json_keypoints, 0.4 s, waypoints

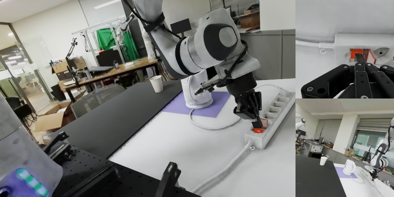R 478 -376 59, -7 -27 -96, 96 -27 0, 0. Camera 5 -420 382, 69 64 -35, 57 -77 -28
{"arm": {"points": [487.1, -342.7, 173.6, 468.7, -372.9, 58.5, 488.1, -378.4, 58.5]}}

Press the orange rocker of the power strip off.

{"arm": {"points": [485.9, -343.9, 174.5, 467.0, -374.7, 59.7, 486.6, -380.2, 59.7]}}
